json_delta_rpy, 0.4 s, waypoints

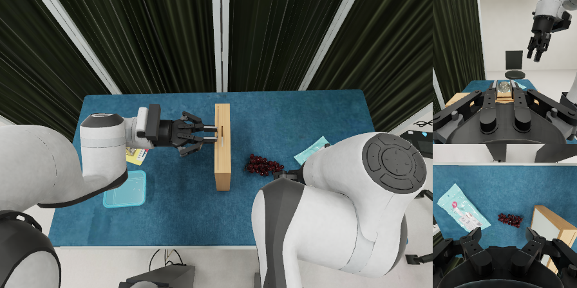R 362 -163 295, 20 2 -98, -9 100 0, 85. L 476 71 277, 8 -99 -6, -100 -8 0, 23. Camera 193 10 867, 40 6 -92, 9 -100 -3

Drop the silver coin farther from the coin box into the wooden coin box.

{"right": {"position": {"x": -0.1, "y": 0.1, "z": -0.1}, "rotation": {"roll": -0.1, "pitch": 0.1, "yaw": 0.0}}, "left": {"position": {"x": 7.3, "y": -11.2, "z": -14.7}, "rotation": {"roll": -3.1, "pitch": -0.1, "yaw": 0.0}, "grip": 0.00}}
